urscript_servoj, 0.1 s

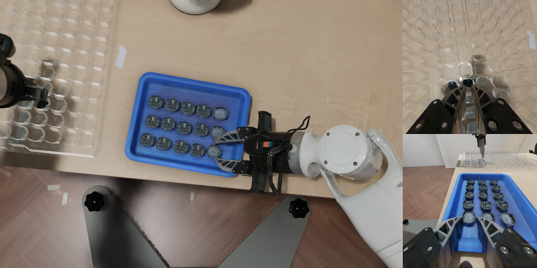R joints -59 -54 38 -74 18 5 55, 419 -29 17, 6 79 -61, 100 -8 0, 33. L joints 11 -39 18 -66 -101 47 6, 522 345 31, 25 -5 -97, -18 -98 0, 8. Camera 296 19 869, 18 -1 -98, 5 -100 2
servoj([-1.0226, -0.9394, 0.6629, -1.2961, 0.3056, 0.0930, 0.9571]) # right
rq_move(157) # right
servoj([0.1951, -0.6785, 0.3093, -1.1538, -1.7550, 0.8217, 0.0987]) # left
rq_move(231) # left

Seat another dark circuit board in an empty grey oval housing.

rq_move(160) # right
servoj([0.1072, -0.6529, 0.3726, -1.2036, -1.8072, 0.8385, 0.1176]) # left
rq_move(244) # left
